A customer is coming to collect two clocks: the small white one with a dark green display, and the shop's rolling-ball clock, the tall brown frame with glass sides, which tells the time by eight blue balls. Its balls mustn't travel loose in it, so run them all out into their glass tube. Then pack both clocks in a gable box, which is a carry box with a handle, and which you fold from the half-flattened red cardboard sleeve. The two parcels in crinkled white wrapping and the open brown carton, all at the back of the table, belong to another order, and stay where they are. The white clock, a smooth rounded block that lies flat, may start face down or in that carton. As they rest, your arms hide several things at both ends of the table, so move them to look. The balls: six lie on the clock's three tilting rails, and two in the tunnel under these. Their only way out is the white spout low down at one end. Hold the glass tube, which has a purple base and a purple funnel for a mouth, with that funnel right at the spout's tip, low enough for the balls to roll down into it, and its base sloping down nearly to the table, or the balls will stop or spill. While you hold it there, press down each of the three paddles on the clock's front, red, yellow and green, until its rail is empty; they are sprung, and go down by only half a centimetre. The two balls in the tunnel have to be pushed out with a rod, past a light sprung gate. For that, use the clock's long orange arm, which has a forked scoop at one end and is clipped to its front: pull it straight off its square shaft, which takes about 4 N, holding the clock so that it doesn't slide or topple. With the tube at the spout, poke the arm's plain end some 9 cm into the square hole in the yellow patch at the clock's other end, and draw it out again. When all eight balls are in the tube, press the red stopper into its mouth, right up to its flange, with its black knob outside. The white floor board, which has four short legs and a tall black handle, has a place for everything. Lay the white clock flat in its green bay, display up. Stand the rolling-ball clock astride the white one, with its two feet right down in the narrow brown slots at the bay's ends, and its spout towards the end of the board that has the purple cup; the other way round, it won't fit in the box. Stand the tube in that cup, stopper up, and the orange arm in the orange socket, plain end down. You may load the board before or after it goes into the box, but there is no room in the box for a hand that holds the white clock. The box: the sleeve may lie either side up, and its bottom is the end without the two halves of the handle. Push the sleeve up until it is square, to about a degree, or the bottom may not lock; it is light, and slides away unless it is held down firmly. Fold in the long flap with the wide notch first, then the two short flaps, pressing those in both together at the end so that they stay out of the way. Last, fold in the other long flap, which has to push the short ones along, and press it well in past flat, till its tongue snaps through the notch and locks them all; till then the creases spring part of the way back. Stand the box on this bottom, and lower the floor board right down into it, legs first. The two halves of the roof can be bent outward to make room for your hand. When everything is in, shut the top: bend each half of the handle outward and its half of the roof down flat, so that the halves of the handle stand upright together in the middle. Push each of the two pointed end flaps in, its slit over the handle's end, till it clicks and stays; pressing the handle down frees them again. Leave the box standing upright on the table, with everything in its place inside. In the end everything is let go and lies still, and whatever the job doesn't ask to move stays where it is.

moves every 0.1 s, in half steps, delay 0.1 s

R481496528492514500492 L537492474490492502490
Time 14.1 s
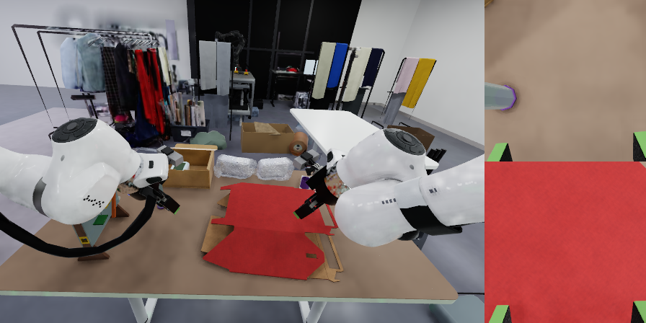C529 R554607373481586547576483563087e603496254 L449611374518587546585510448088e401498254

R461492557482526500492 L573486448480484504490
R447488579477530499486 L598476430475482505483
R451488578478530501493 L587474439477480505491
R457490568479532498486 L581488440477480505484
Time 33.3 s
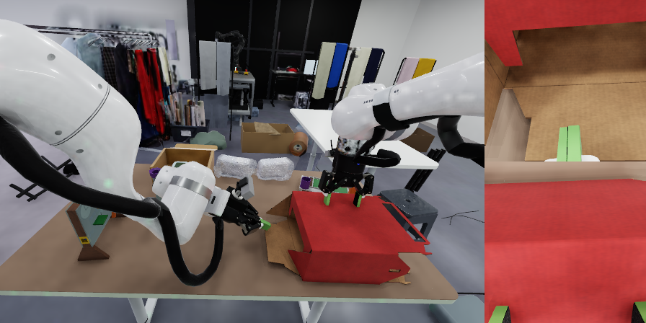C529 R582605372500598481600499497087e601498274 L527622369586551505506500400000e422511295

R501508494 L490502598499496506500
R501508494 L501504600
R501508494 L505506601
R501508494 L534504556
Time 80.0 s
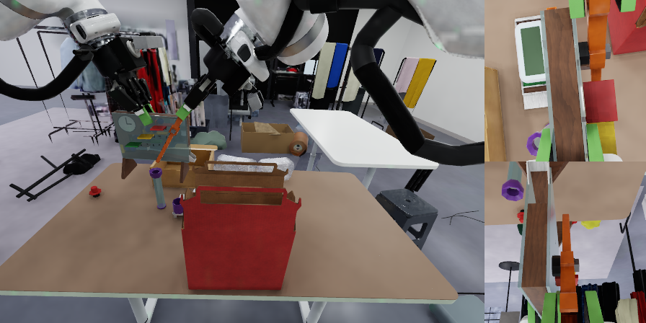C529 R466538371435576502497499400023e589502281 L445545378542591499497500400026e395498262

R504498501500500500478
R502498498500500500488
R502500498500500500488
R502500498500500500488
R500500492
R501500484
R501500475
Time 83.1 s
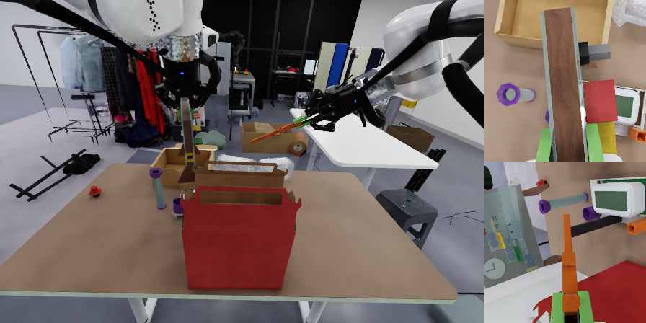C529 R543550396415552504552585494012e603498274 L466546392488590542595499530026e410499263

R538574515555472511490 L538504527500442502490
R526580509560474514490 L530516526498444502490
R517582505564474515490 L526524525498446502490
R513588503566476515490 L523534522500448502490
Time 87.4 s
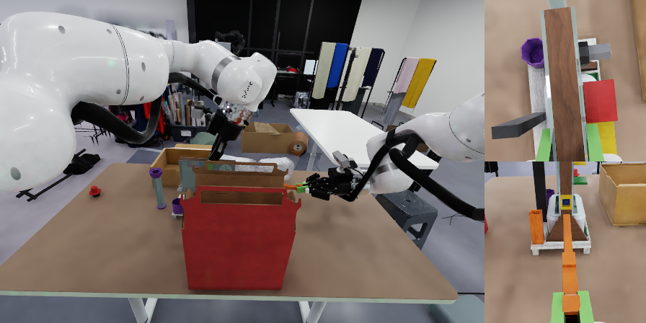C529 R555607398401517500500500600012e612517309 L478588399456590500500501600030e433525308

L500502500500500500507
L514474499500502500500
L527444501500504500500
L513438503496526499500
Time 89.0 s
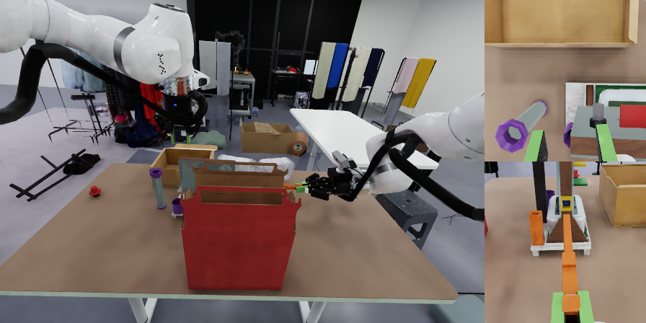C529 R553607398401516500500500600012e612517309 L454571405494596526600505504041e409502278

R476502501 L467504499502542491500
R476500501500502498490 L462508496508558488500
R461502500 L434518485517558476500
R455502501 L435522481521548473500
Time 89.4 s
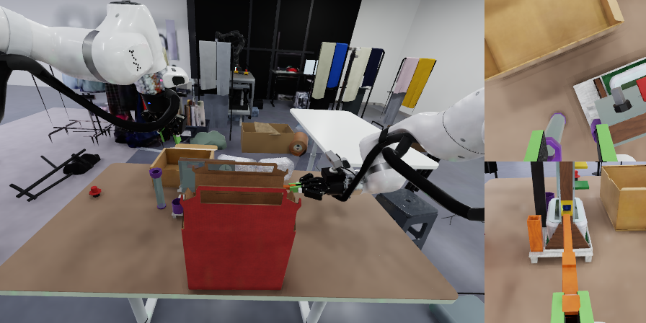C529 R547608398401517500500500600012e610516309 L446571405510596528594499467041e407500272

R478500503 L468522482518530480500
R482502502500500498490 L471524480521524475500
R488500501 L481516488520516479500
R472502502 L461528478525518472500
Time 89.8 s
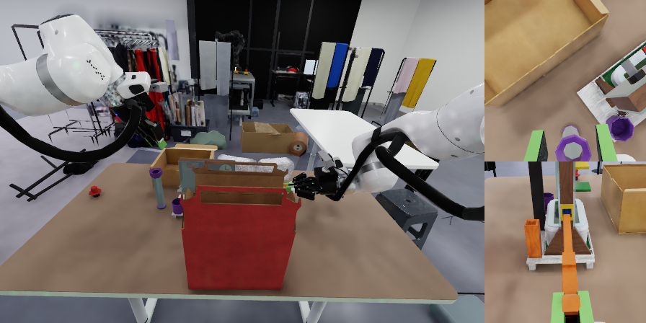C529 R542608398402518500500500600012e608516308 L437574402532587536584492446041e405498261

R482500502 L469524478520516479500
R494502501 L471524480525518472500
L470522482524514477500
L466528474526518470500
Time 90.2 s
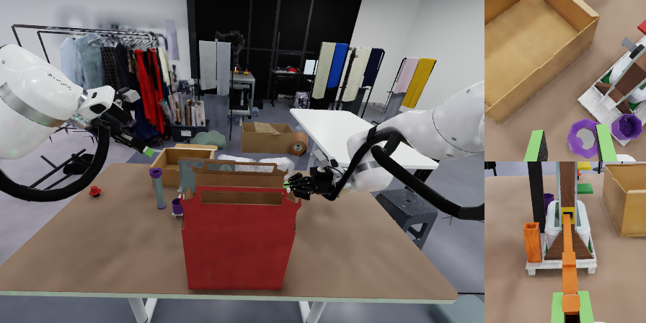C529 R539608398402519500500500600012e607516308 L430579397550574545576488436041e402498255

L471520480524516477500
L474534483528518470505
L486530491522512479505
L479550486530518469500
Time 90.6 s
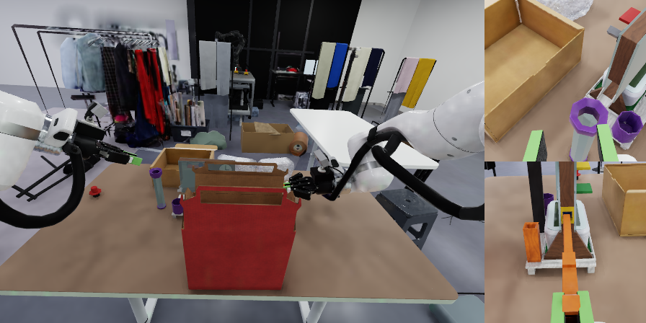C529 R539608398402519500500500600012e607516308 L423585393568554550565487425044e398498257

L490568492539524461506
L494598491547528451506
L503612504540524459509
L515588511533522464505
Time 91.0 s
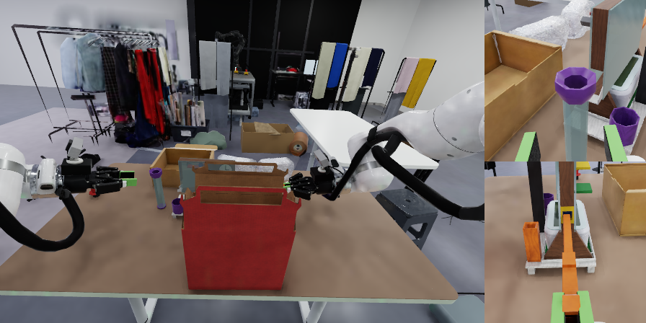C529 R539608398402519500500500600012e607516308 L422600389586520547549493413052e394502277

L509552512522514477500
L501532506514508487500
L500506502505504497500
Le508504509
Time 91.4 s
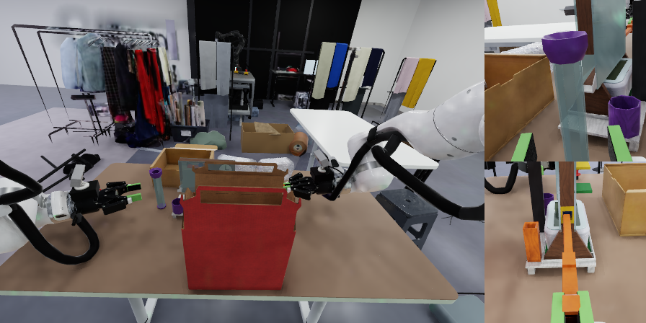C529 R539608398402519500500500600012e607516308 L423611391591500541541499409057e392513302

L500504500e509504506
hold
L500504502
L498504502
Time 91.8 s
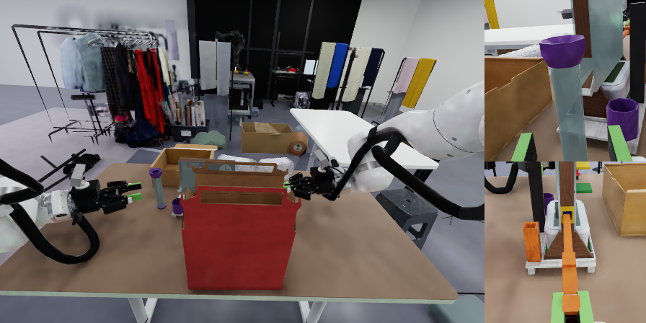C529 R539608398402519500500500600012e607516308 L424610390592500540540500408057e393513302

L500504502
hold
hold
hold
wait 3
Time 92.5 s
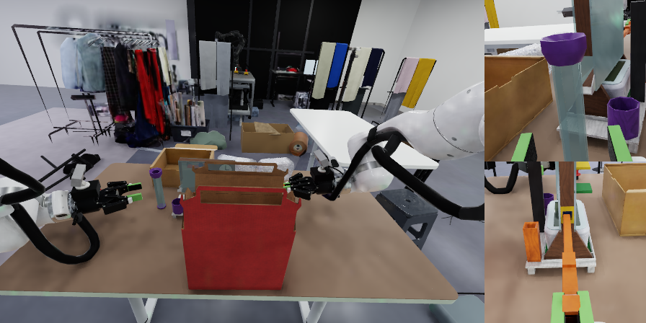C529 R539608398402519500500500600012e607516308 L424611391592500540540499408057e393514303

hold
L525500511
L552502522500502500500
L561504526500504500491
L546504523500502502491
L526500517500500500489
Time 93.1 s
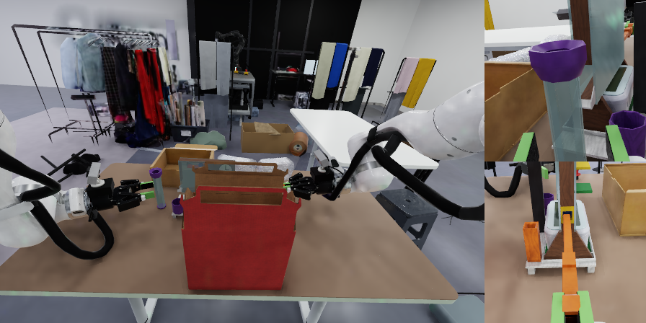C529 R539608398402519500500500600012e607516308 L433611394593499538538499407051e396514304

L529500512500498500495
L522500508500500500460
L507502503500500502460
L496500499500500502460
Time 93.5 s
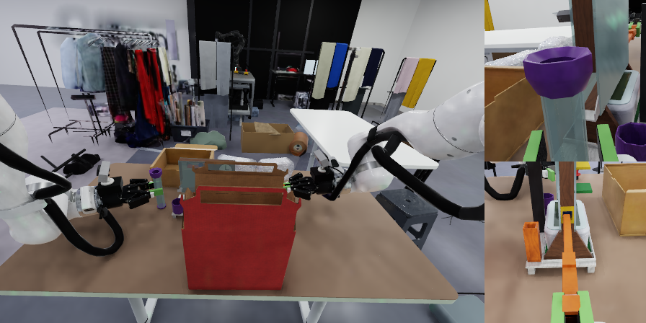C529 R539608398402519500500500600012e607516308 L438611397592499538538499408037e398515305

L498500498500500502468
L502500498500500500474
L502500498500500500474
L500488498499502504474
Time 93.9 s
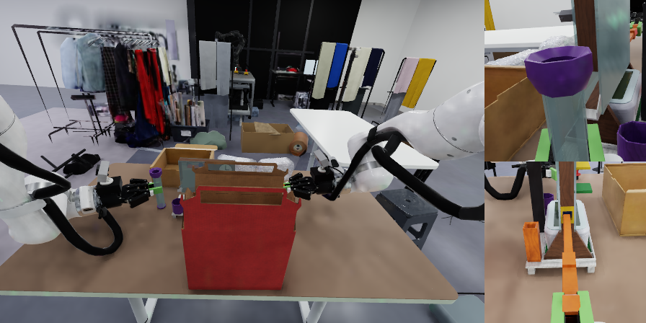C529 R539608398402519500500500600012e607516308 L437611397592499538538500408027e398514304

L498474498498502509490
L490478500495506526490
L483492497492510539490
L479504498491514545490
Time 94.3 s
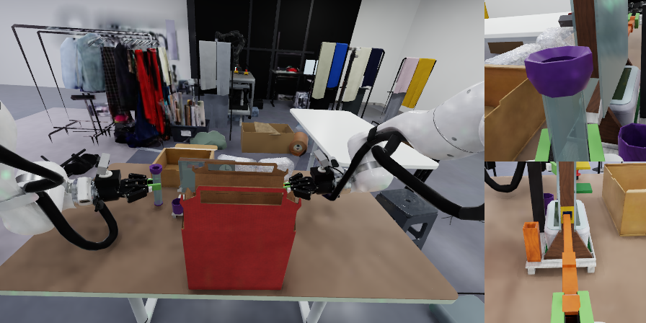C529 R539608398402519500500500600012e607516308 L436608397593511535535502407027e398511299

L480502500491514545490
L480508500489514545490
L482508500489514547490
R498502502 L484510501491514547490
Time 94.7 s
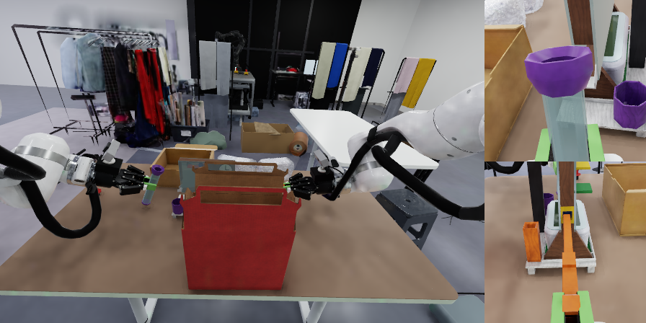C529 R539608398402519500500500600012e607516308 L432609397587542524525505403027e400506291

R498504502 L484514501491512547490
R495502503 L488518501491512545490
R492500502 L488520501491512545490
R486500501 L490520502491514545490
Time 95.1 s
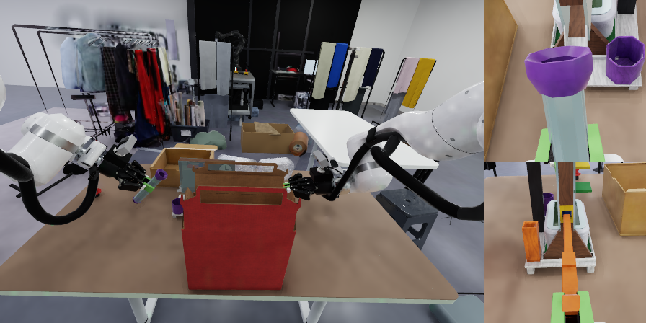C529 R538608398402518500500500600012e607516309 L429613398570570513514505401027e402505288

R484502501 L490522502491514547490
R482502502 L490522502491512543490
R484500501 L491522504494510538490
R490500502 L490514502495506526490
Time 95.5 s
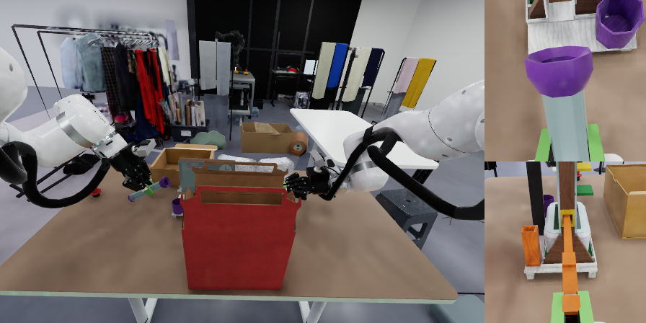C529 R535608398402519499500500600012e606516309 L428618398547588503503501400027e405505289

R496500501 L493506504497502515490
L494500501499502506490
L496498501
hold
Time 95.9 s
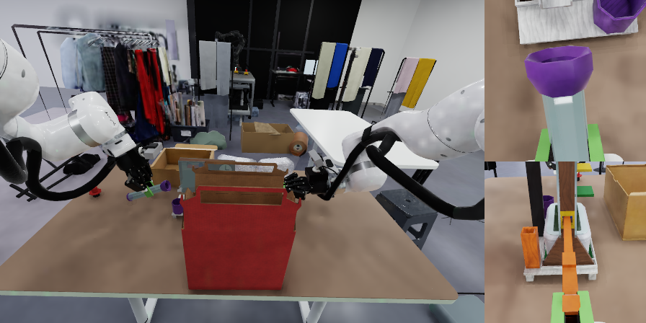C529 R534608398402519499500500600012e606516309 L427619398538592500501500400027e407506290

hold
hold
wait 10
R494500501 L516506501
R488500501 L531512500
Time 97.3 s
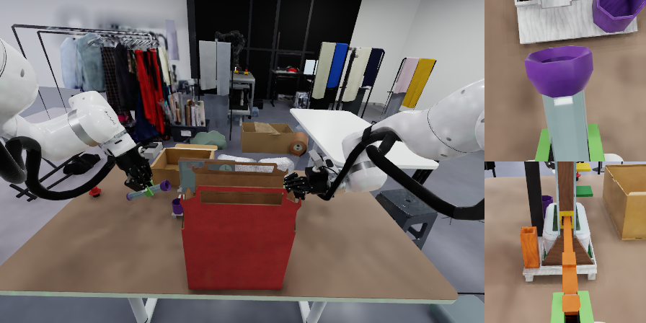C529 R534608398402519500500500600012e606516309 L427619398538593500500500400027e407506290

R485502499 L535512501
R486500501 L527510502
R488500501 L517504503
R486500501 L517502503
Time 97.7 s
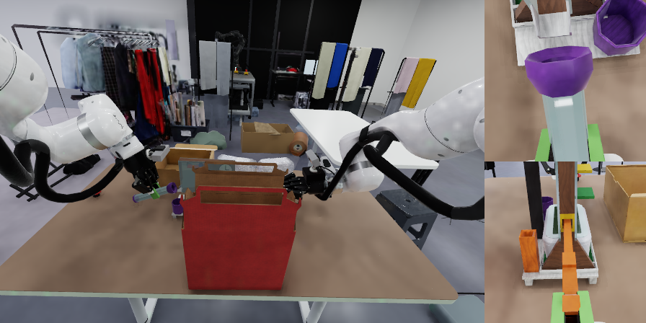C529 R532608398402519500500500600012e605516309 L433621398537593500500500400027e408506290

R490500500 L511502504
L505504503
L500502502
hold
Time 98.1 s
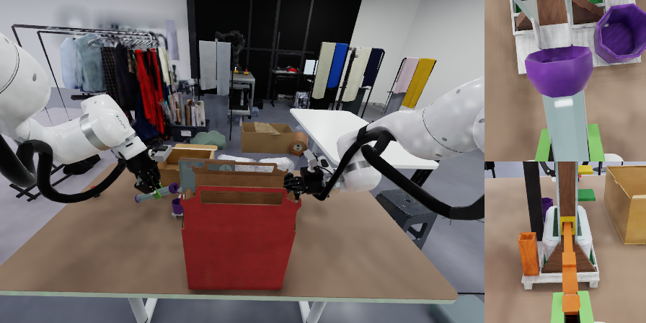C529 R530608398402519500500500600012e604516309 L434621398537593500500500400027e409506290

hold
hold
hold
hold
hold
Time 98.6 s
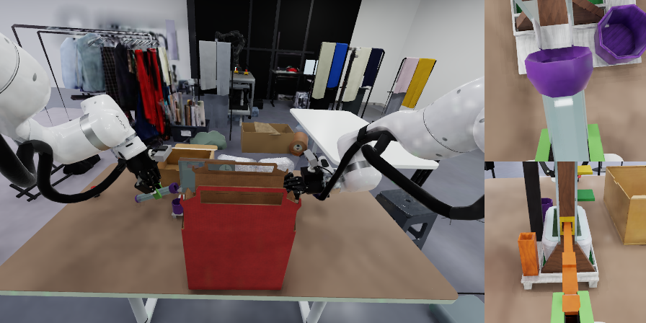C529 R530608398402519500500500600012e604516309 L434621398538593500500500400027e409506291

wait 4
R488502501 L502502502
R478502501 L502504502
R461502500 L502502502
R455504501500502502490 L502500502
R451502502
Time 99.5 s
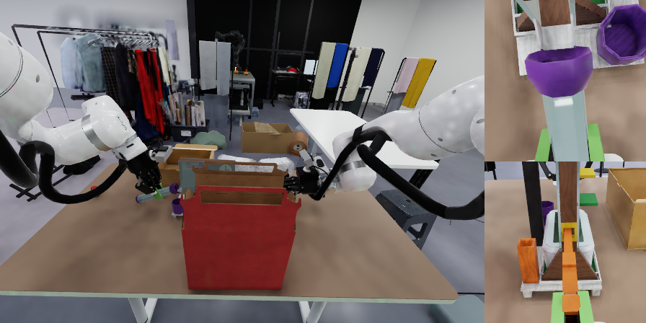C529 R525608398402518500500501600012e603517309 L435621398538593500500500400027e409506291

R454504504
R462502504
R468500503500500500490
R484502501
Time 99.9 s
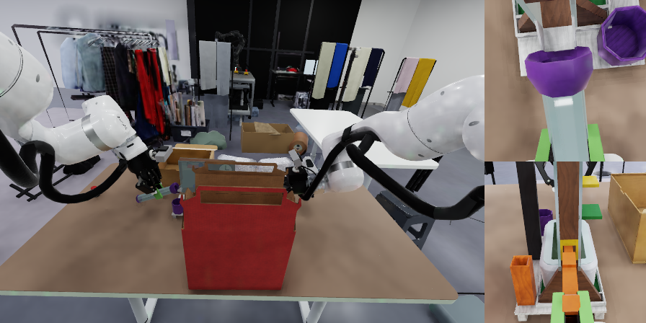C529 R516609398402517500500500600012e601518310 L435621398538593500500500400027e409506291

R495502503
R535502503
R566500502
R590498499
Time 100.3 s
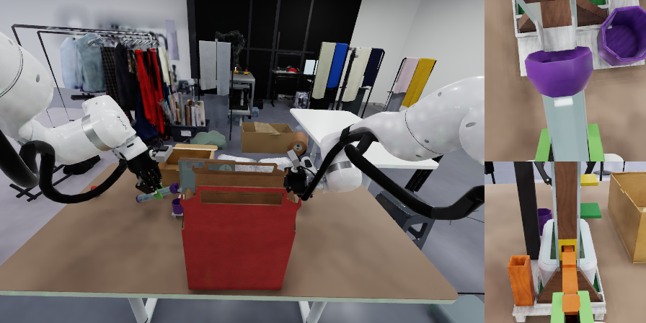C529 R518609398402518500500501600012e601518311 L435621398538593500500500400027e409506291

R585496496
R574498495500500498490
R574496495501500496490
R560496495
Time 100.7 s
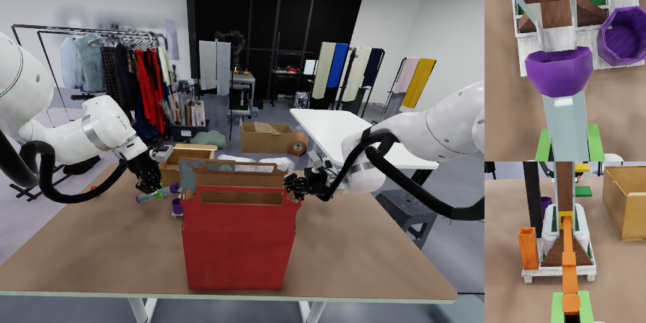C529 R536609399402518500500501600012e606517309 L435621398538593500500500400027e409506291

R540498498
R518462488499500474490
R513422483499500445490
R491386477501500428490
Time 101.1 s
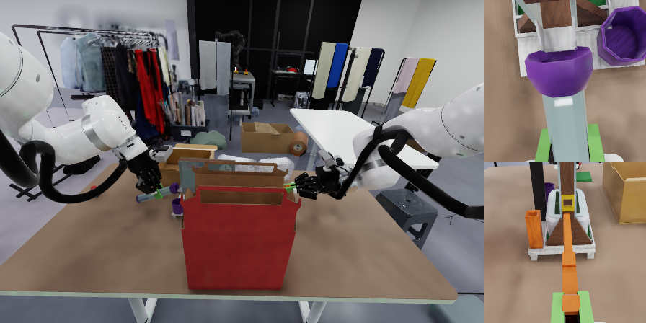C529 R545605398404529500500501600012e608513304 L435621398538593500500500400027e409506291

R472398473502500432490
R461440480499500437490
R458440484499502437490
R439430482501502436490
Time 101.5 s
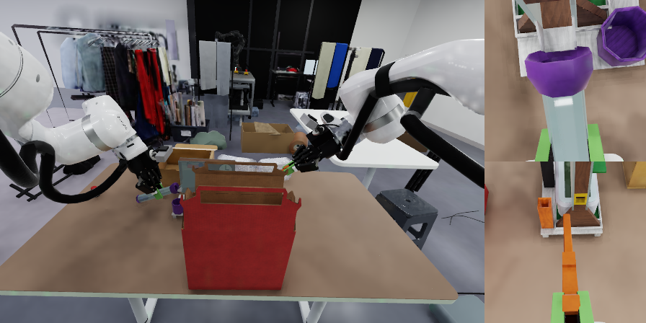C529 R539585393429571500500500600012e600500282 L435621398538593500500500400027e409506291

R428438480501502436490
R419458486499502437490
R412462490499502437490
R404470490499500439490
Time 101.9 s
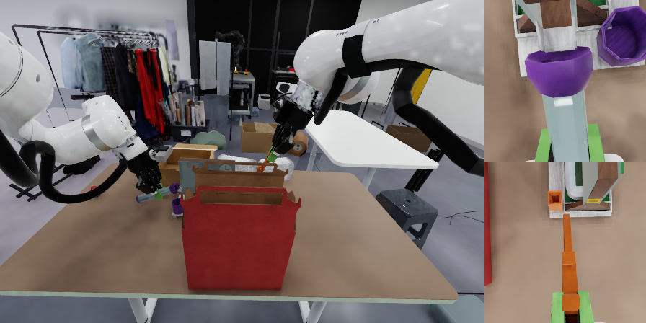C529 R523574388468595501500499600012e594501280 L435621398538593500500500400027e409506291

R401476488500500441490
R408488491499502447490
R417492495501502455490
R453494500501502475490
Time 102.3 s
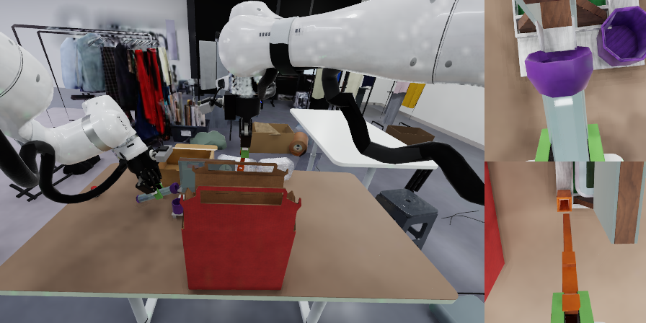C529 R504571385507600501500499600012e579512295 L435621398538593500500500400027e409506291

R476490501499500488490
R490488500500500492490
R487494497500500492490
R483504497
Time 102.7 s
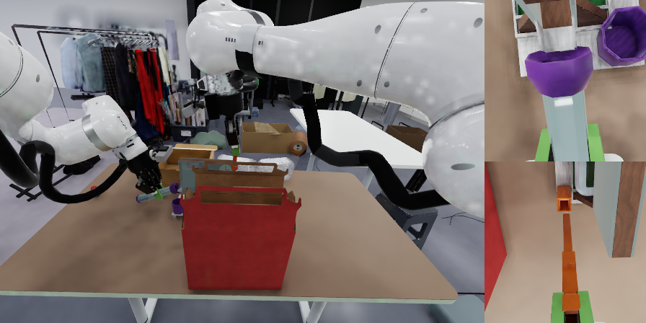C529 R498570385518598501501499600012e569522301 L435621398538593500500500400027e409506291

hold
R504494499
R497498495
R497500495
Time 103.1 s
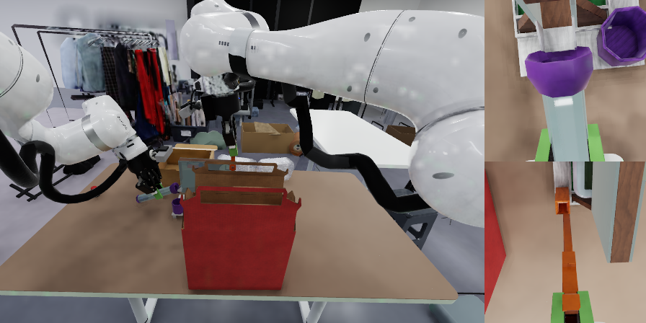C529 R498570385519598501501499600012e567524302 L435621398538593500500500400027e409506291

hold
hold
R497500496
hold
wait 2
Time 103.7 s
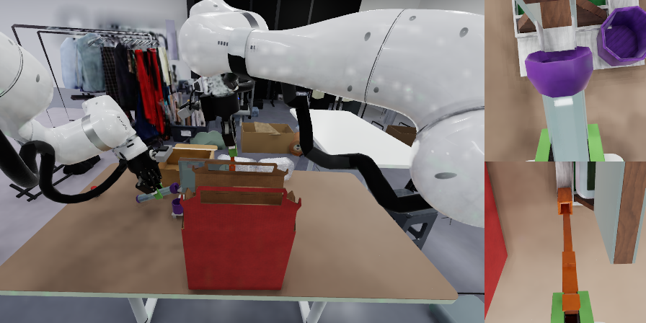C529 R497570385519598501501499600012e567523302 L435621398538593500500500400027e409506291

hold
R498508498
R498516498
R498524498
R500522498
R500520498
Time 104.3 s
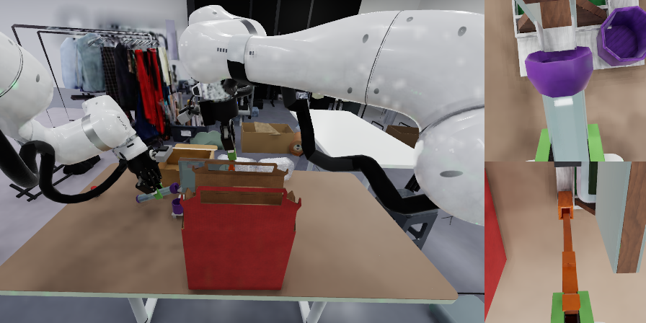C529 R497573385519598501500499600012e567523301 L435621398538593500500500400027e409506291

R500520498
R500534500
R500546500
R500552500
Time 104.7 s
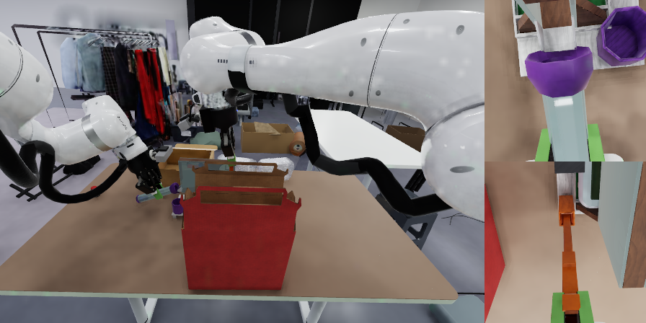C529 R497579384519598501500499600012e568521301 L435621398538593500500500400027e409506291

R500548498
R500532498
R500518500
R500508500
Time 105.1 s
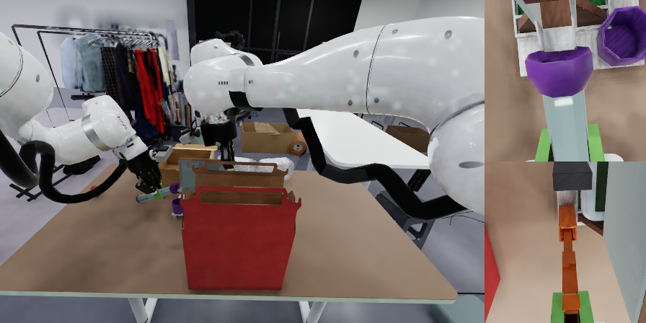C529 R497588384519598501500499600012e570520301 L435621398538593500500500400027e409506291

R500506500
R498506500
R498504500
R498504500500500500516
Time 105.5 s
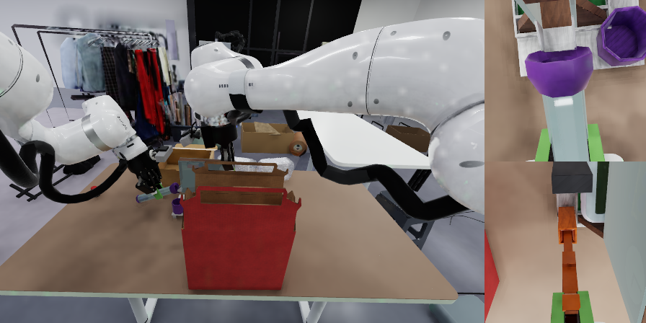C529 R497589384519598501500499600012e570520301 L435621398538593500500500400027e409506291

R498502500500500500516
R498500500500500502516
R498500500500500502508
hold
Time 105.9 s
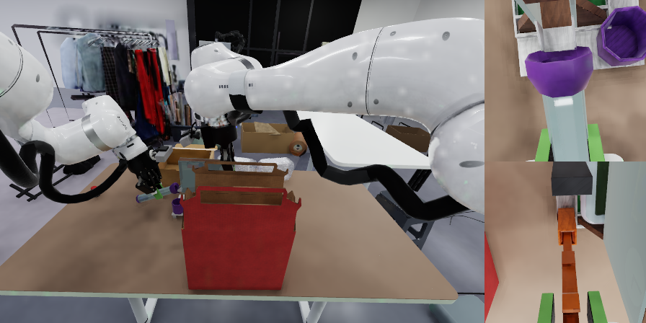C529 R497589384519598501500499600028e570520300 L435621398538593500500500400027e409506291

hold
hold
hold
R502468502498502500500
R503436504498506500500
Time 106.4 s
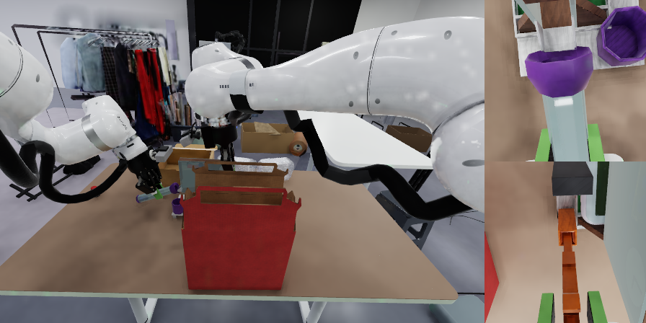C529 R497589384518598501501499600028e570520301 L435621398538593500500500400027e409506291

R513440512491528508500
R517472521487546515500
R525504533482554522500
R527500533482558522500
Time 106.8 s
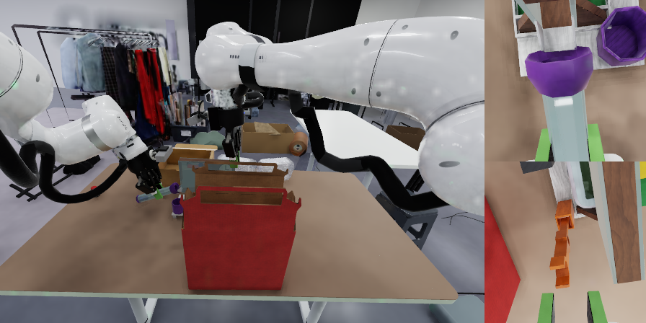C529 R500580388510599491524506597028e571522304 L435621398538593500500500400027e409506291

R521492524484558522500
R520494526484558520500
R514502528484558522500
R512506530484558522500
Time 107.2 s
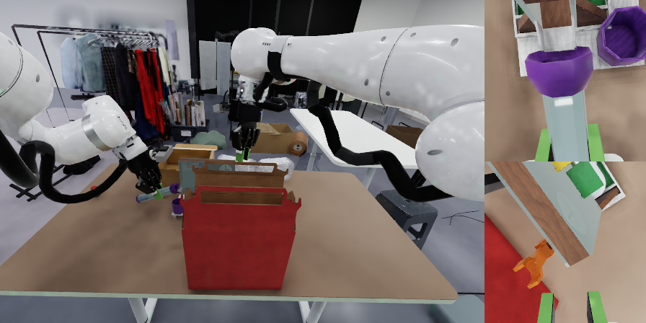C529 R505579394488597480560523576028e578523308 L435621398538593500500500400027e409506291

R502512528484560522490
R496516528484558520490
R490520531484558522483
R488520531484558522491
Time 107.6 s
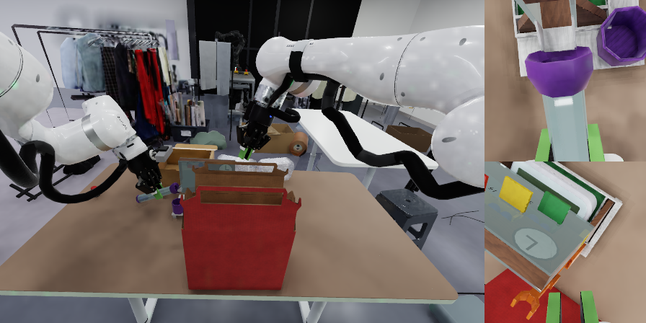C529 R505581401464591479581542540017e584520309 L435621398538593500500500400027e409506291

R486522532484560522484
R486522530484558520491
R466530511492534512493
R450536494499508504500
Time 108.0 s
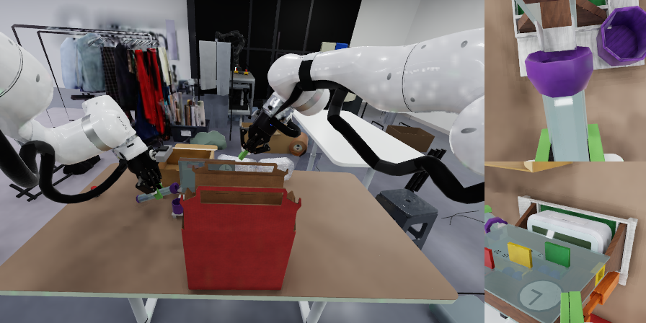C529 R503586408444582488583556501000e587518307 L435621398538593500500500400027e409506291

R432538486
R438540495
R446540495
R441536494
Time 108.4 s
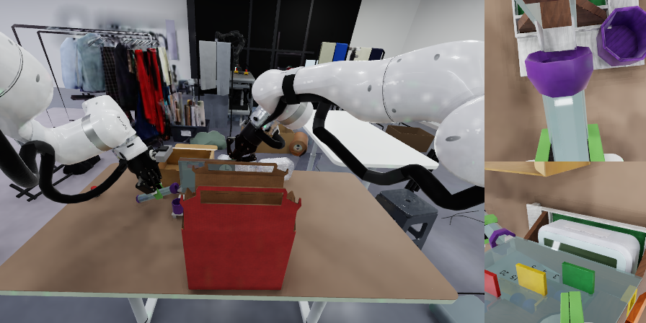C529 R490594406443581489582557499000e583520308 L435621398538593500500500400027e409506291

R462530496
R486526501
R503520504
R498518500
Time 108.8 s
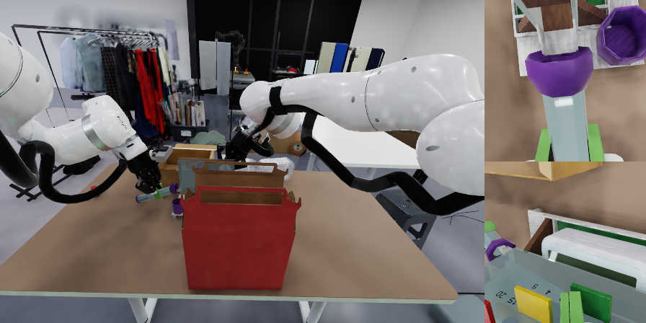C529 R484600405443582489582557499000e580523310 L435621398538593500500500400027e409506291

R496510499
R498504500
hold
hold
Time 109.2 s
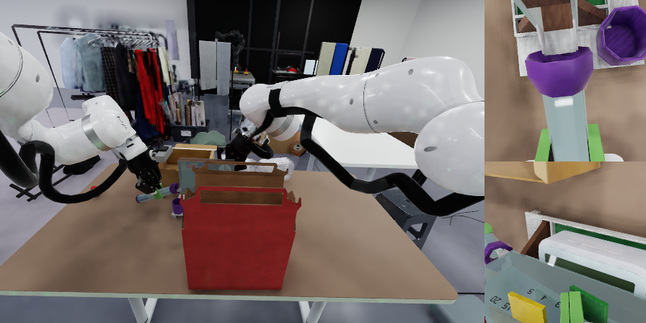C529 R484602405443582489582557499000e580524311 L435621398538593500500500400027e409506291

hold
hold
hold
hold
